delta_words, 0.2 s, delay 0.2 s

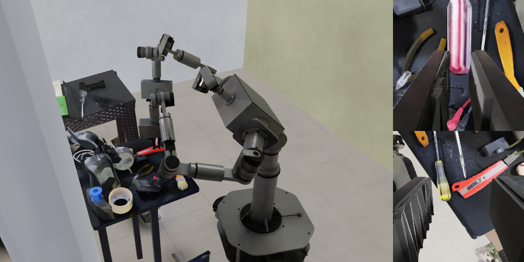R -189 1002 1613, -2 98 -18, -100 0 10, 40. L -185 1086 1468, -3 97 25, 100 1 7, 13. Base. Camera 1246, 0 56 83, 100 0 0

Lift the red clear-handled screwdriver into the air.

R right 0 tipaway 0 close 1 L up 2 away 1 cw 9 close 13 B500500500
